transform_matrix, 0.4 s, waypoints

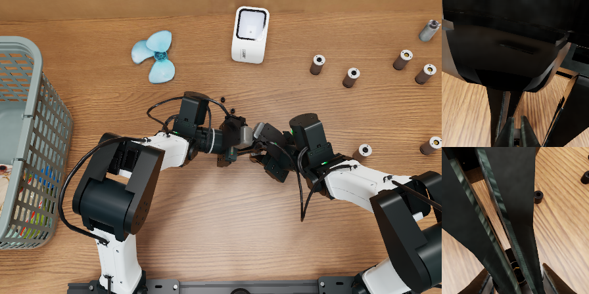R 319 -35 43, 36 64 -68, 87 -49 0, 30. L 322 -32 68, -6 -94 -34, -100 6 1, 3. Camera 33 29 902, 33 3 -94, -1 -100 -4
right matrix: 0.335 0.870 0.361 0.319 0.594 -0.493 0.636 -0.035 0.731 0.002 -0.682 0.043; gripper: 0.030
left matrix: -0.015 -0.998 -0.061 0.322 -0.337 0.062 -0.939 -0.032 0.941 0.006 -0.338 0.068; gripper: 0.003

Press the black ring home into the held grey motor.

right matrix: 0.339 0.867 0.365 0.319 0.593 -0.498 0.633 -0.035 0.731 0.002 -0.683 0.043; gripper: 0.018
left matrix: 0.022 -0.998 -0.058 0.320 -0.365 0.046 -0.930 -0.032 0.931 0.041 -0.363 0.072; gripper: 0.018
